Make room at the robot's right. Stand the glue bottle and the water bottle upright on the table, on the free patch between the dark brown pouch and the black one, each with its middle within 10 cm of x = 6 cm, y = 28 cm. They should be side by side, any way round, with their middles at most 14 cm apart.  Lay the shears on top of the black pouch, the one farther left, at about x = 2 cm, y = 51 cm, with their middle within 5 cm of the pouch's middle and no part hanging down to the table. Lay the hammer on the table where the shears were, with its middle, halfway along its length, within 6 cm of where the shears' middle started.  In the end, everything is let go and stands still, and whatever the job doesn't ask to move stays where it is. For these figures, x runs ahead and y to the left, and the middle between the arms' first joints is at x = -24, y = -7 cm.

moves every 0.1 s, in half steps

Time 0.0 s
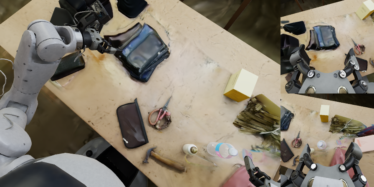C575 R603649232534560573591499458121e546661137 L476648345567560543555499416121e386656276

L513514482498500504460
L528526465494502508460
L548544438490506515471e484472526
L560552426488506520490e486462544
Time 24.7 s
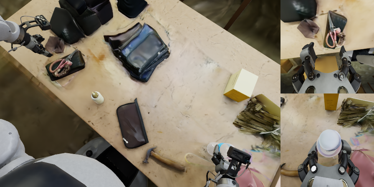C575 R592692241532558575592500460069e537658123 L387686354520596518566500425077e355589276

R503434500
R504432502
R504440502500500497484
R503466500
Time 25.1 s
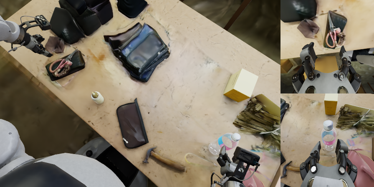C575 R593681241533558575592500460052e540656123 L387686354520596518566500425077e355589276

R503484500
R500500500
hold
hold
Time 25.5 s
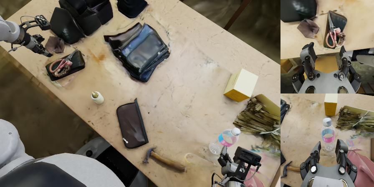C575 R593680241533558575592499460051e540656123 L387686354520596518566500425077e355589276

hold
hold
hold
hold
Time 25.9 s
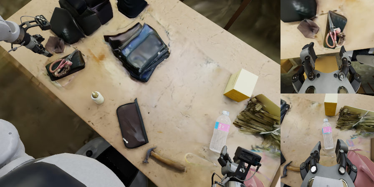C575 R593680241533558575592499460051e540656123 L387686354520596518566500425077e355589276

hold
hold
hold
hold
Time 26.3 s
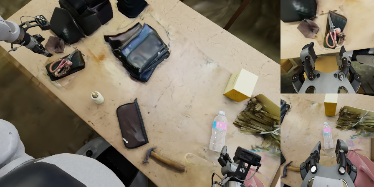C575 R593680241533558575592499460051e542656124 L387686354520596518566500425077e355589276

R507500519484498507540
R512500538469496513540
R521492554461492515540
R524494557457492516524
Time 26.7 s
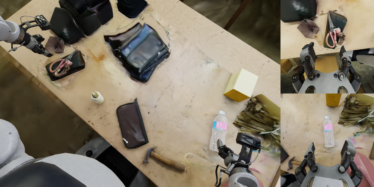C575 R594684247523578559593500463097e554654138 L387686354520596518566500425077e355589276

R524504554453492517512
R518508554453492517500e570454640
R516516551452492516500e573422626
R517522544450492514500
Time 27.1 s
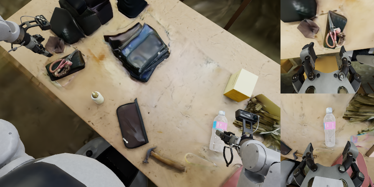C575 R596689256508596528595501469105e567644165 L387686354520596518566500425077e355589276

R522528534449492513500
R525530529449492510500
R522526526459494506500
R516520526467496503500
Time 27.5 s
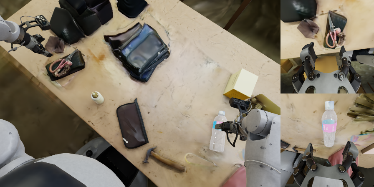C575 R599697261498600497597501474105e571626188 L387686354520596518566500425077e355589276

R507510516483498502500
R504498510493500498500
R503496503
hold
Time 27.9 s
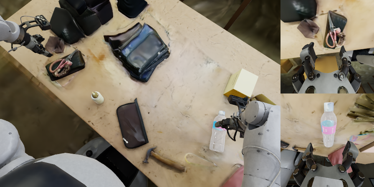C575 R599698262498600491597500474105e568623197 L387686354520596518566500425077e355589276

hold
hold
R500518500
R499540499
R496560496
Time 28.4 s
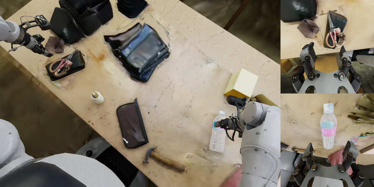C575 R600702262498600492597500474105e567624198 L387686354520596518566500425077e355589276

R496566496
R497562497
R497556497
R496546498e484508518
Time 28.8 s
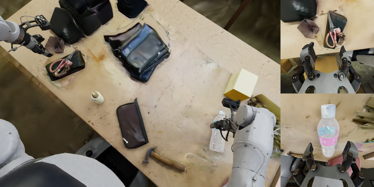C575 R599713262497600492597500474105e563628202 L387686354520596518566500425077e355589276

R496538498e484506518
R504526496
R501520499
R499514499
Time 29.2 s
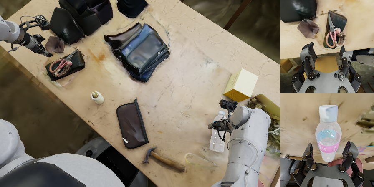C575 R599718262498600491597500474105e560629205 L387686354520596518566500425077e355589276

R499506499
hold
hold
hold
hold
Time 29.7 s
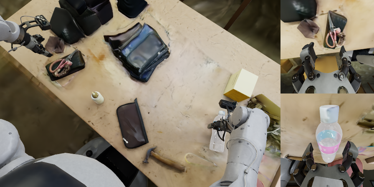C575 R599718262498600491597500475105e559630206 L387686354520596518566500425077e355589276

R499502499500500500460
R500502500500500500460
R500502500500500500460
R500500500500500500476
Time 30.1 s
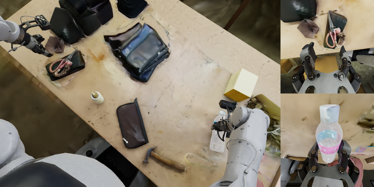C575 R599719262498600491597500474068e559630206 L387686354520596518566500425077e355589276

R499500501500500500483
R500500500500500500484
R500500500500500500484
R500486500
R500470500
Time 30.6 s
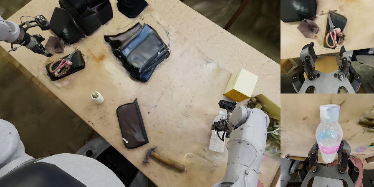C575 R599718262498600491597500475068e561629204 L387686354520596518566500425077e355589276

R503448500
R504436502
R504436504
R504442504
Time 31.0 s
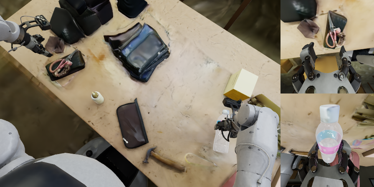C575 R599707261498600490597500475068e566625199 L387686354520596518566500425077e355589276

R503466503
R503486503
hold
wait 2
R488478508511498497490
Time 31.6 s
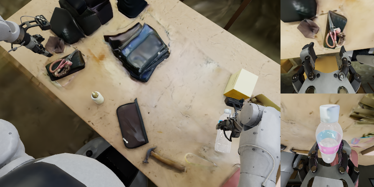C575 R598704262498600492597500475068e568623196 L387686354520596518566500425077e355589276

R476458515520494495490
R461432520534488492490
R450420526544484491490
R436422528553482491490e535478386
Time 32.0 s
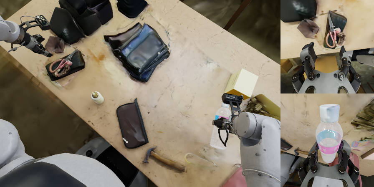C575 R589691268503598519598500483068e575621179 L387686354520596518566500425077e355589276

R427432531557482490490e524490394
R419452528555480491490
R413466530555480494490
R410484530554482498490
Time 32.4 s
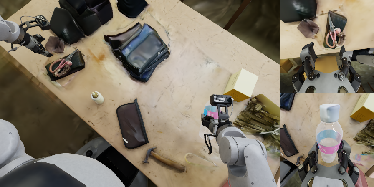C575 R573680276503582558600499496068e577623162 L387686354520596518566500425077e355589276

R409494532555482500490
R406504532555480503490
R403508532554480504490
R400512532551480507490e475564485
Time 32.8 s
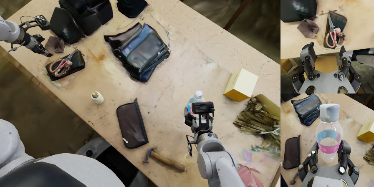C575 R555678285493551586600498510067e574631155 L387686354520596518566500425077e355589276

R396512533551478510490e470570501
R390510541552478514490
R387510544551476513490
R374512548535474511490
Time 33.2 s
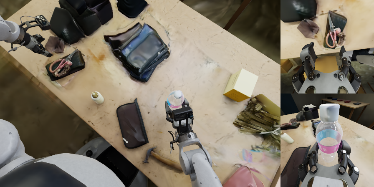C575 R534678293475516596597498525067e568644160 L387686354520596518566500425077e355589276

R369510551520474509490
R364500558511472506490e457550577
R366500559503472503490e453542578
R368496559500476503490
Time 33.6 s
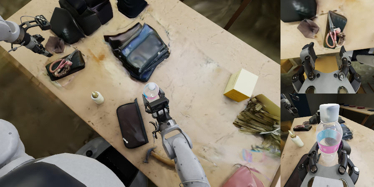C575 R508680304457510590590499543067e560653175 L387686354520596518566500425077e355589276

R368492559501478501490
R367494558501478501490
R366494556501478501490
R373496555503486500490
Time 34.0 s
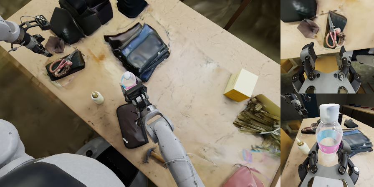C575 R483680315446509583584500555067e549656192 L387686354520596518566500425077e355589276

R378496552501494499490e415520567
R393516544e414522552
R409530537
R439550525
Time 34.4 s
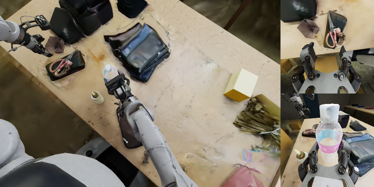C575 R465684323444509583583499556067e534658202 L387686354520596518566500425077e355589276

R457560513
R479560507
R489554503
R494538500
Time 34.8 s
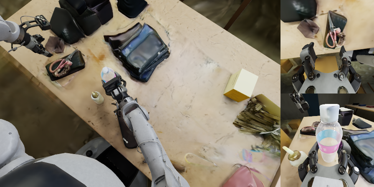C575 R461694325444509583583499556067e526659205 L387686354520596518566500425077e355589276

R496528498
R496512498
R496504498
R494500500
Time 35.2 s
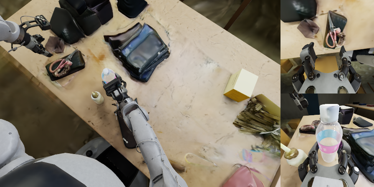C575 R461697325444509583583499556067e525659206 L387686354520596518566500425077e355589276

R496500498
R496500498
hold
hold
hold
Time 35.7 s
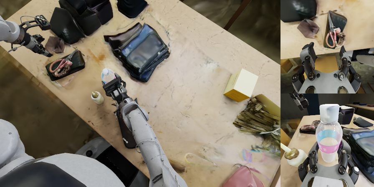C575 R461697325444509582583499556067e524659206 L387686354520596518566500425077e355589276

R500500500500500500526
R500500500500500500526
R501498499500500500520
R503498497500500500505
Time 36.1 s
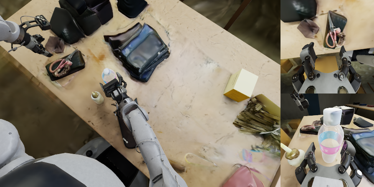C575 R460696325444509582583499556091e525660205 L387686354520596518566500425077e355589276

R513492482
R523486469
R541476447
R553468433
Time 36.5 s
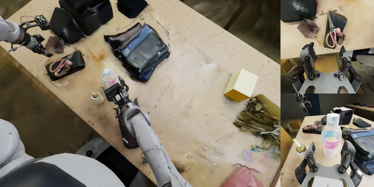C575 R465692317444509582582499557092e534661198 L387686354520596518566500425077e355589276

R570470411492496494500
R579474397483492488500
R588480392476488481500e601468403
R586488390471486475500e590458409
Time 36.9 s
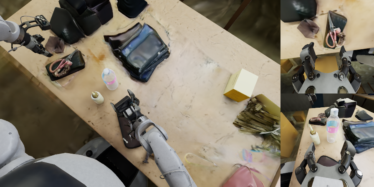C575 R478689296439526575577500563092e553657181 L387686354520596518566500425077e355589276

R588490389470486471500
R586490388470482468500
R586492390468482467500
R588494392468482464500
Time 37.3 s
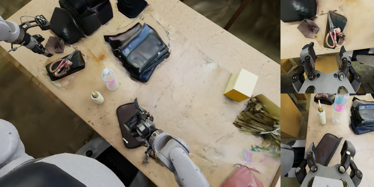C575 R493689273439556556568501573092e567645168 L387686354520596518566500425077e355589276

R586500393471480461500e538444444
R586506393474480461500e528452446
R580516396474484464500
R579524397475484463500
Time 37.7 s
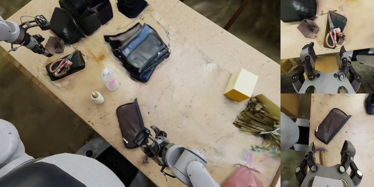C575 R508692250451580534557500582092e573635158 L387686354520596518566500425077e355589276

R569534407480484467500
R561540417484486471500
R548544432486490477500
R540542443488494481500
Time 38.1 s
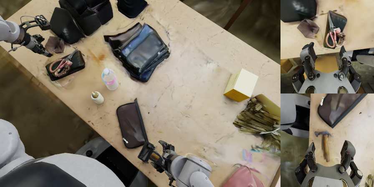C575 R519700235465591520549499587092e574631152 L387686354520596518566500425077e355589276

R528536457492494486500e494506476
R522532465493496490500e493510479
R509516480
R504506493
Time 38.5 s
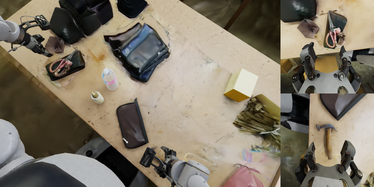C575 R522705230470594516546500589092e573632149 L387686354520596518566500425077e355589276

hold
hold
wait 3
R504516499500500500470
R504534499500500500470
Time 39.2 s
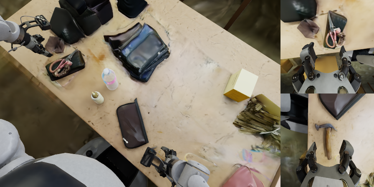C575 R523707230470594517546499589075e573632149 L387686354520596518566500425077e355589276

R502548496500500500480
R497552497499500501495
R496548496
R496542496
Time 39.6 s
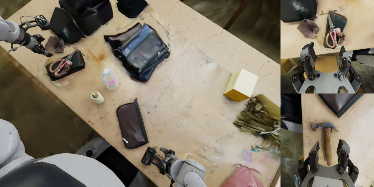C575 R524716230470594517547499588062e572635149 L387686354520596518566500425077e355589276

R494534497
R494530497
R496524498
R497518497
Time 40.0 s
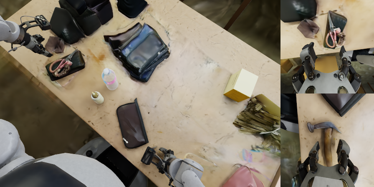C575 R524721230470594516547499588062e571638150 L387686354520596518566500425077e355589276

R496510498
R496504498
R496502498
hold
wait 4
